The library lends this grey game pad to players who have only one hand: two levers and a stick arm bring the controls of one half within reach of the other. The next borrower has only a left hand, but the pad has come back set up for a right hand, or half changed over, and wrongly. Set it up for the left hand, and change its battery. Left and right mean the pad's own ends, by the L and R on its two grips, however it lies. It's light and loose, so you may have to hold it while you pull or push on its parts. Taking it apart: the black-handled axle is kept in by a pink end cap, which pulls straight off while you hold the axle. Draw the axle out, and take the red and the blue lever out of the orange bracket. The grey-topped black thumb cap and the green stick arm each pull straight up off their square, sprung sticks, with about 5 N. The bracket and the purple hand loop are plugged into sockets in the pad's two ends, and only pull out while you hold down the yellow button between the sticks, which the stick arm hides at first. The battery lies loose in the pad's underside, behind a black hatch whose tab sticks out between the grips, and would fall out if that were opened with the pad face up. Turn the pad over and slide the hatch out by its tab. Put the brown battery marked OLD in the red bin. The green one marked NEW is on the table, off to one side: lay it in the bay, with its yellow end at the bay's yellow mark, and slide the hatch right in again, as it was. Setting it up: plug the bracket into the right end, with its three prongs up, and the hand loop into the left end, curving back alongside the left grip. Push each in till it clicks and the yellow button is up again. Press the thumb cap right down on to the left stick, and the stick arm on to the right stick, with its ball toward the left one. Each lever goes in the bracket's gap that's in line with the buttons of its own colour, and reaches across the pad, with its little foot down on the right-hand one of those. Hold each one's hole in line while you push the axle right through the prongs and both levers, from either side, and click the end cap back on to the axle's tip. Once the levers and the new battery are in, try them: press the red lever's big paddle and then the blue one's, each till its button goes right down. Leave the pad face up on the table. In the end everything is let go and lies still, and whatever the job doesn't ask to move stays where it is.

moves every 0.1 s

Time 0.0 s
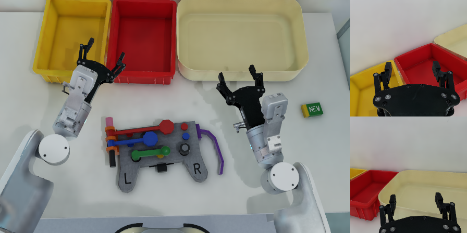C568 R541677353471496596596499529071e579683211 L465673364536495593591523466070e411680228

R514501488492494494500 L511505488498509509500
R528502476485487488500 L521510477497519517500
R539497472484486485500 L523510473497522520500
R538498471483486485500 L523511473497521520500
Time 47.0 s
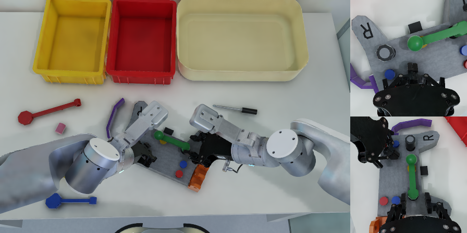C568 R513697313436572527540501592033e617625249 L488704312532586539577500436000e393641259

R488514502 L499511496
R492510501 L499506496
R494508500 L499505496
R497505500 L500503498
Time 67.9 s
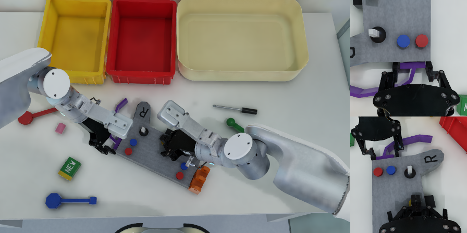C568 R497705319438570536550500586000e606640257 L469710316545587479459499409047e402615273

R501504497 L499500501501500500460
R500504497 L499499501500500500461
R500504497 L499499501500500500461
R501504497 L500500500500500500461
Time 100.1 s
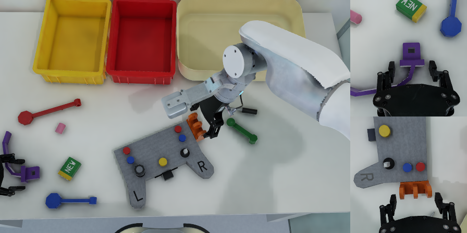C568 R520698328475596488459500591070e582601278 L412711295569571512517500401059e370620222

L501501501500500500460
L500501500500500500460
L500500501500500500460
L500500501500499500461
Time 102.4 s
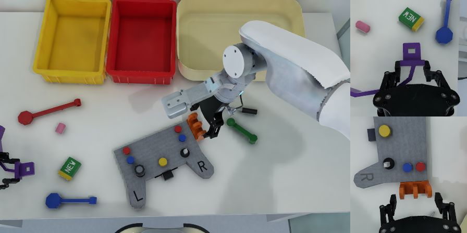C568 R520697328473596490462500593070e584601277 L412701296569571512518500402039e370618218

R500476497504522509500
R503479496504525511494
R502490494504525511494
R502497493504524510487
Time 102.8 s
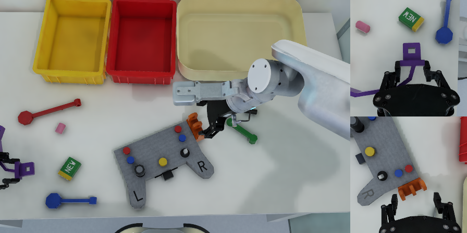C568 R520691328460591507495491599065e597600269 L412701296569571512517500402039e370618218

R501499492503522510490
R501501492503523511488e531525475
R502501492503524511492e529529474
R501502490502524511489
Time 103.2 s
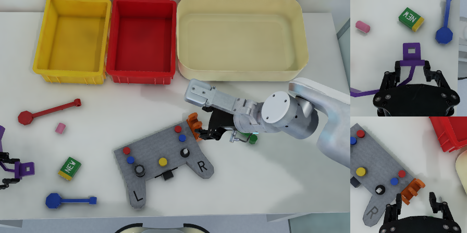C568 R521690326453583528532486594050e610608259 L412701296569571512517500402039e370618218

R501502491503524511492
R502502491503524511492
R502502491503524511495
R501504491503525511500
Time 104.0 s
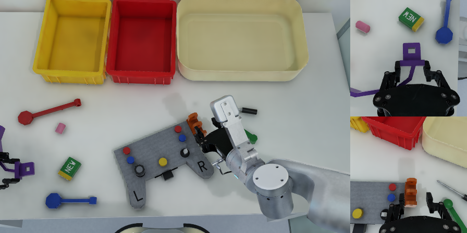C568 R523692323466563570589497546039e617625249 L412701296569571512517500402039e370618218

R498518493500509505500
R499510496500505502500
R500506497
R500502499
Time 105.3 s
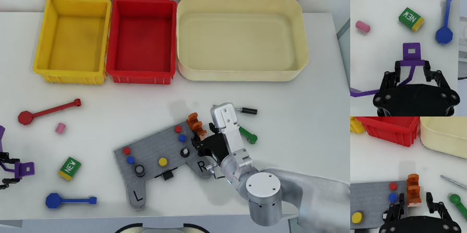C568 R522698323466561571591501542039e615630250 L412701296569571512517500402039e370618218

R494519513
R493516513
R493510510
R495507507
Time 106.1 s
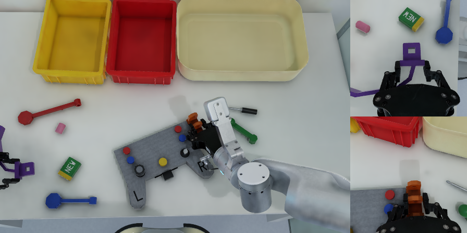C568 R519704328466561571591502542025e611633254 L412701296569571512517500402039e370618217

R499500500500500500475
R500500500500500500478
R500500500500500500477
R500500500500500500477
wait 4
R500484504 L515484503500497500490
R500468507 L530468505500494500490
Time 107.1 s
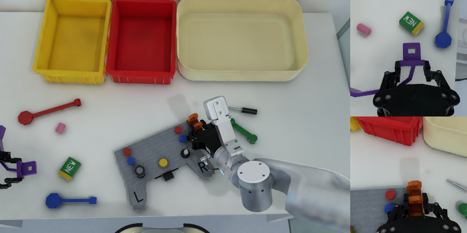C568 R519702328466563570591503542024e612631254 L416697296569571514521498402039e370618216

R502452514502500502490 L549473510501492500490
R504447517502499503490 L559487512501491500490
R508445519502499503490 L565493509501491499490
R510443520502499503490e510487488 L565494509502491499490
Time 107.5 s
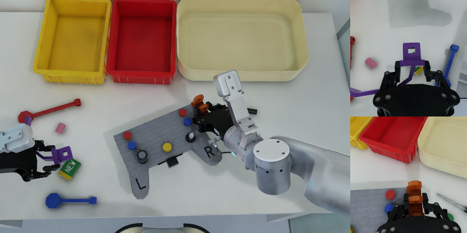C568 R522683333463563569590505544024e615624252 L439692302565571526537500407039e370618215

R511441521502498504490e509489488 L562489507509497499490
R512442522502498505490 L560485507516503500490
R514442523502499504490 L543483505521508500490
R514441522502499504490 L528482502524513500490
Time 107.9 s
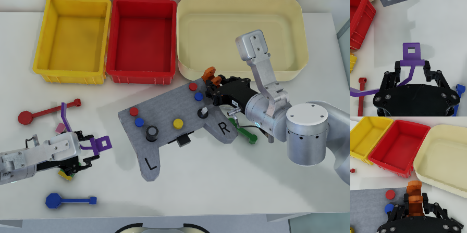C568 R526662340457561566588511547024e618619248 L460684306567562540531526408039e370618219

R513441521502499504490 L513484502524513500490
R514441522502499504490 L508484500524514500490
R512447519502499504490 L504485501524513501490
R510453517502500503490e498496504 L503486502524513501490
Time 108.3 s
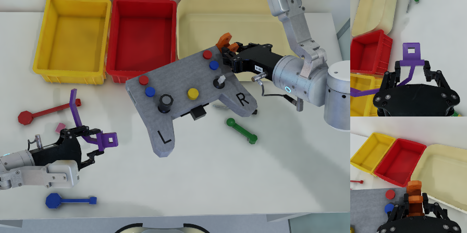C568 R531643348453559566586514549024e618614248 L464676307576546546511560421039e370618217

R506465512e497499505 L503486502524512501490
R503472509501499503490 L502486502524511501490
R502485504 L502486501525510502490
R501490503 L502486502525509502490
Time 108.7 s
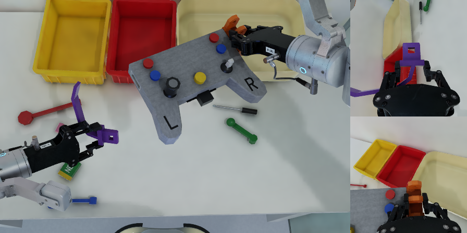C568 R533635350451558565585516549024e617614250 L465670308582532547499584445039e370618217

R499495501 L503485502526508501490
R499495501 L503485502526506502490
R499495500 L504486501526505502490
R500495501 L504485502527504502490
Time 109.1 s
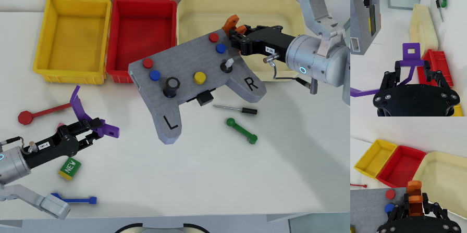C568 R533635350451558565585516550024e617614250 L466662309586515548492598485039e370618218

R500496501 L504486502527502502490
R500497500 L504485502527501502490
L504486501527501502490
L503486502527500502490
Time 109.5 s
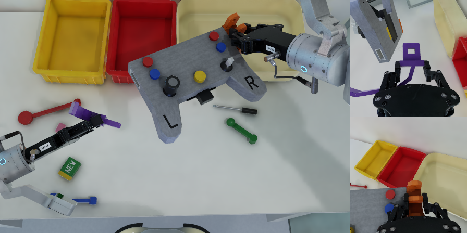C568 R533634351451557566585516550024e617613250 L468654311587494549488594533039e370619221

L503487502526497503490e501509506
L504486502527496503490e501510505
L505484501527495501490
L504485501526494502490
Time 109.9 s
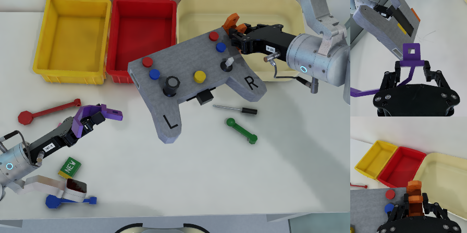C568 R532634351451557566585516550024e617613250 L469647312584478549480571567039e371623224

L504485501526493502490
L504484502526492502490
L505485502526491502490
L504485502526490502490
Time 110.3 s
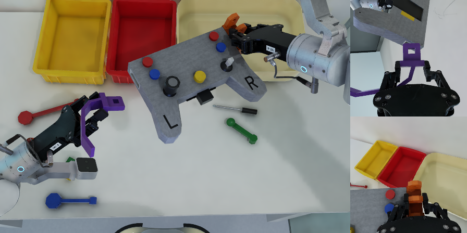C568 R532634351451557566585516550024e617613250 L470639313579460547467538586039e372626230

L504486502525490502490
L504485503525490501490
L504487502522492501490
L503490502518493501490
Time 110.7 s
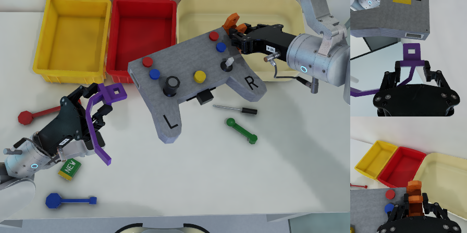C568 R533634351451557566585516550024e617613250 L472632313574446541454505589039e375629236

L502493502513494501490e505513505
L502495502509496500490e503514500
L499498502504498500490
hold
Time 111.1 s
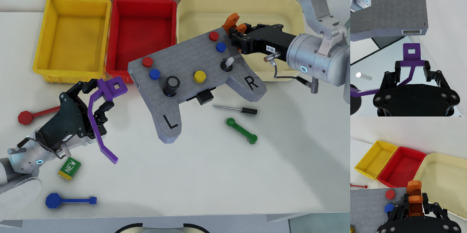C568 R533634351451557566585516550024e617613250 L472630314572442538450495586039e376633238

hold
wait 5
L505502504501501499490
L510504507503502498490
L510503506502502498490
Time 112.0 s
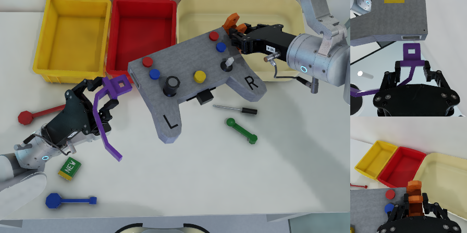C568 R533634351451557566585516550024e617613250 L474631316572441536451494587039e378635241

L508502505e506514503
L507501504e504515499
L506501504
L506501503
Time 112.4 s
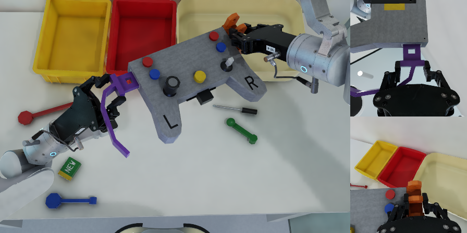C568 R533634351451557566585516550024e617613250 L477632317572440535452494587039e380639242

L505500503
L504500502
L503500502e503512496
L502500501e502511495
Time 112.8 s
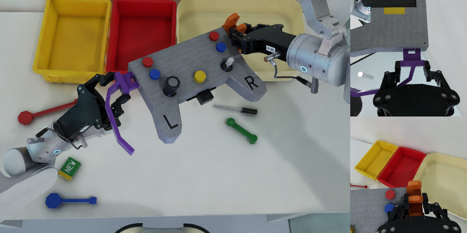C568 R533634351451557566585516550024e617613250 L479632318572441535452494587039e381642242

hold
hold
hold
L507501503
L512502506
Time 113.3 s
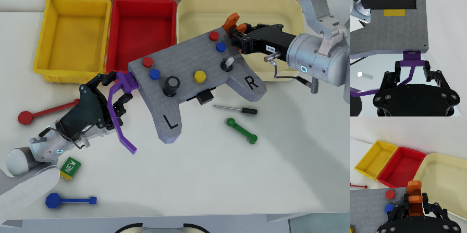C568 R533634351451557566585516550024e617613250 L480632319572440535452494587039e382644242

L511502506
L509502505e507513502
R497500499 L507501504e506513499
R498500499 L504501502
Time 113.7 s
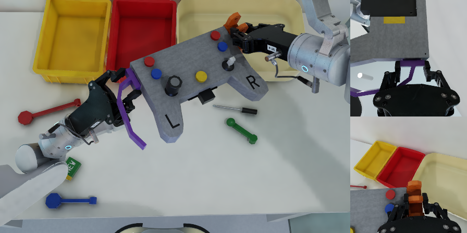C568 R533634351451557566585516549024e617613249 L484633321572440535452494587039e384647243

L502501501
hold
hold
hold
L501500500500500500521
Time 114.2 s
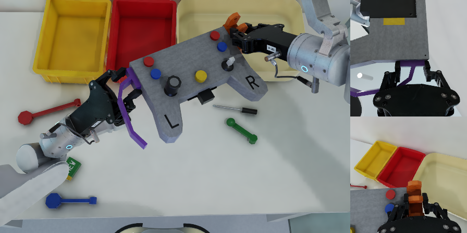C568 R533634351451557566585516549024e617613249 L484633321572440535452494587040e384648243

L501500500500500500521
L500500500500500500518
L499500500500500500505
hold
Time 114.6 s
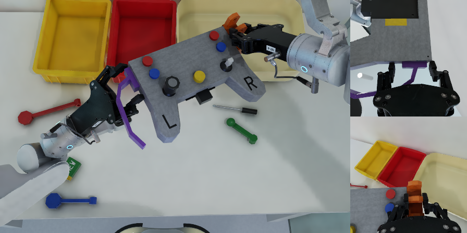C568 R533634351451557566585516550024e617613249 L484633321572440535452494587058e384647242

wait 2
L484509494497502500500
L469519488493504501500
L466515490484509503500
L470504494477514503500
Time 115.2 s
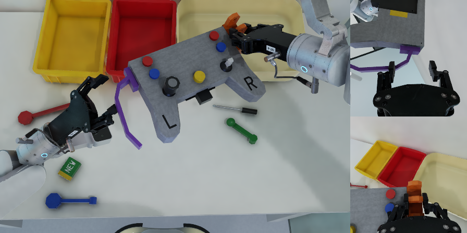C568 R533634351451557566585516550024e617613249 L474638318575446537459506591058e379642236

R500500501507493491490 L473495495476514503500
R500500501513485483490 L474493497476513503500
R498502498514483481490 L477493497476513502500
R498502497515483482490 L479493498476512502500
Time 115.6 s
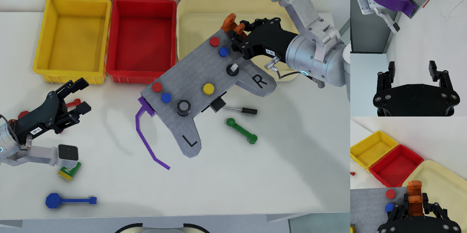C568 R532634350450556566573486567024e617612249 L463637316586466537480545587058e372629226

R497503494515482483490 L483494498475510503500
R498504493515483483490 L485494499475509503500
R496504491516482484490 L490494499474508503500
R495504488517481486490 L492495500474507504500
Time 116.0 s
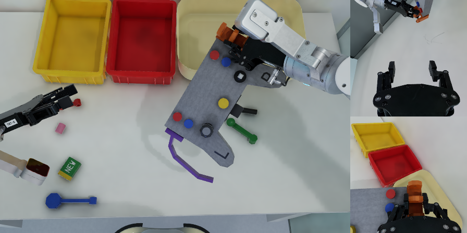C568 R529635347445553565545453576024e619611246 L458636315592485535488576564058e370623221

R495504486518481487490 L495495500474506504500
R493505484518481487490 L497495501473504503500
R492505482518482489490 L500495500473503503494
R491504481519481490490 L502496500474502504494
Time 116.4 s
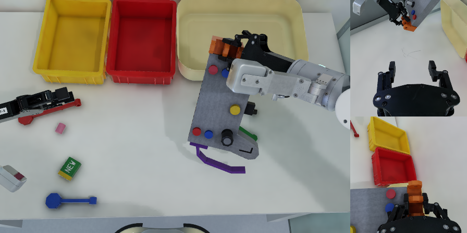C568 R526635341436546562516429569024e621611241 L457636315595501532488594531057e370621220

R491506480520481490490 L503496500479501504486
R490507480520482491490 L504496500484501503488
R489506479520482493490 L506498501481500503490
R489505478520482494490e504510489 L508499501478499504500
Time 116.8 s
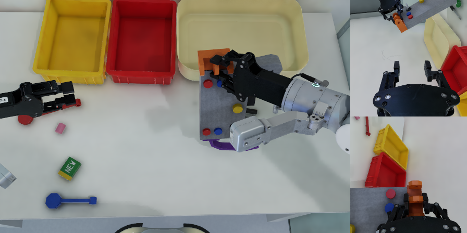C568 R520636331423536553485409539024e624613235 L459635315594518529483598495042e370620223

R489506477521483495490e503511490 L512499500475498505500
R488505476522483496490 L515499500473497506500
R487506475522483497490 L518499499474496506500
R487506476523483498490 L520499500474494506500
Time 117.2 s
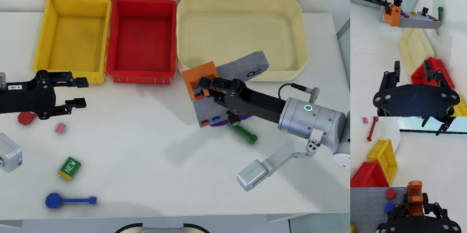C568 R514637321412524542473404499024e624616233 L464636316590536524477586455041e372620230

R487508475523484498490 L523500499474493507500e507505525
R488507476523485499490 L525500499474493507500e510505530
R487507475524485501490 L530498500475492506500
R486508475524485501490 L532499502476490507500
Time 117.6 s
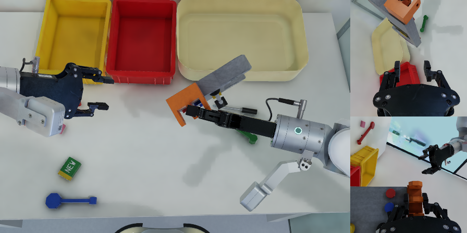C568 R509639311405513529476411462024e624618233 L473637316583552519478562425041e375621240

R486512476524487502490 L535500501476489508500
R487514476526488503490 L538501501476488508500
R487521476526488503490 L542501501477487509500
R488524478526489504490 L543502502478487510500
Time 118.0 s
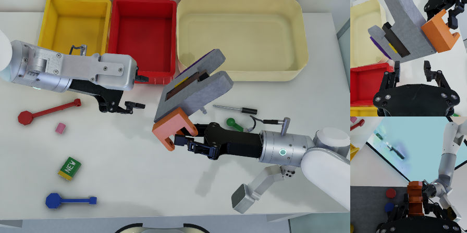C568 R503646300401501511490437423024e622622237 L491638317571569511492523403041e387617259

R489526479526491505490e493522511 L540501502481489508500
R489526480526492505490e492523510 L535501502484489507500
R491525483527494505490 L525501502488492506500
R493525485528496505490 L518500501492495504500e519484512
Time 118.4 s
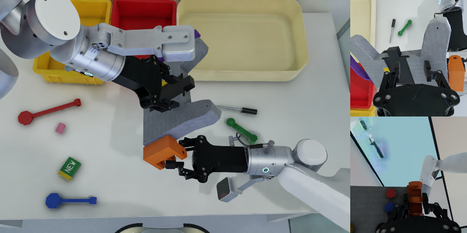C568 R500656293400493500502475403024e619630242 L503638318564577504505501400041e400612271

R495524489525498504490 L508500501496497502500e508486504
R496522491521499503490
R497515495515499502490
R498511495510499501490
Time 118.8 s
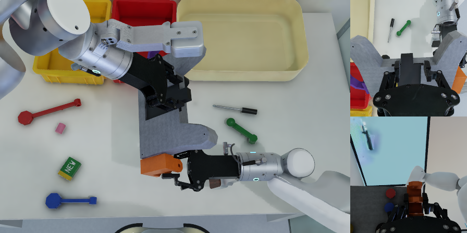C568 R498664291401491496504504400024e616635245 L505638318563578503506499400041e401608272

R499505497506500501490
R500502497 Le499494498
R500500498 Le499494498
R500500498
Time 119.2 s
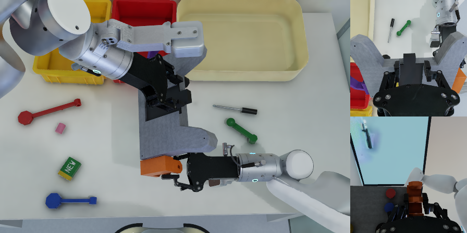C568 R498665291401490496504507400024e616636245 L505638318562578504506500400041e401607272

R500500498
R499500497
R499500498
hold
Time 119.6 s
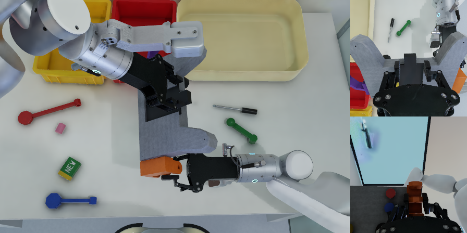C568 R498665290401490496504507400024e616636245 L505638318562578503506499400041e401607272

hold
hold
L506507501500500498500
L511514502500499497500
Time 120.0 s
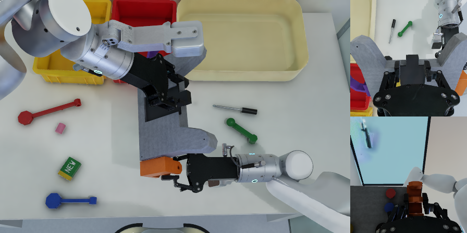C568 R498665290401490495504507400024e616636245 L506640319564577505507500400041e401608272

L512516499499500497500
L511512498
L508508499500500498500
L506505499
